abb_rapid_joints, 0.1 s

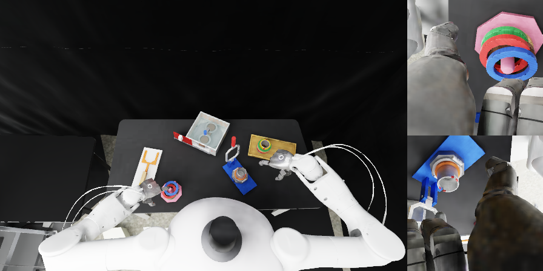R joints 76 -90 15 118 -123 18 31, 345 -271 237, 0 0 -100, -75 -67 0, 83, tips -52 -54 197, -49 -150 196, -18 -80 94, 2 -80 88, 23 -81 82. L joints 64 -95 -8 119 -135 -6 12, 251 296 97, 0 0 -100, 79 -61 0, 85, tips -53 54 197, -53 154 196, -17 77 97, 3 78 91, 24 78 85. Camera 8 50 1295, 45 1 -90, 0 -100 -1
T_ROB_R: MoveAbsJ [75.7,-90.1,14.6,118.3,-122.8,17.6,31.4], vmax, fine, tool0;
T_ROB_R: g_MoveTo 82.9;
T_ROB_R: Set_thumb [-52.5,-54.4,196.9];
T_ROB_R: Set_index [-48.7,-150.0,196.3];
T_ROB_R: Set_middle [-18.3,-79.7,94.0];
T_ROB_R: Set_ring [1.8,-80.4,87.7];
T_ROB_R: Set_little [23.1,-80.9,81.7];
T_ROB_L: MoveAbsJ [63.8,-94.7,-7.6,119.3,-134.8,-6.0,12.4], vmax, fine, tool0;
T_ROB_L: g_MoveTo 85.4;
T_ROB_L: Set_thumb [-52.5,54.4,196.8];
T_ROB_L: Set_index [-52.5,154.1,196.2];
T_ROB_L: Set_middle [-17.2,77.3,97.4];
T_ROB_L: Set_ring [2.6,77.6,91.5];
T_ROB_L: Set_little [24.0,78.4,84.9];

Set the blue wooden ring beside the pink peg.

T_ROB_R: MoveAbsJ [75.7,-90.1,14.7,118.3,-122.9,17.6,31.4], vmax, fine, tool0;
T_ROB_R: g_MoveTo 86.1;
T_ROB_R: Set_thumb [-52.4,-54.6,196.9];
T_ROB_R: Set_index [-48.6,-149.8,196.4];
T_ROB_L: MoveAbsJ [64.0,-93.6,-7.6,119.1,-134.7,-5.3,11.9], vmax, fine, tool0;
T_ROB_L: g_MoveTo 88.1;
T_ROB_L: Set_thumb [-52.3,54.8,196.9];
T_ROB_L: Set_index [-52.2,153.4,196.3];
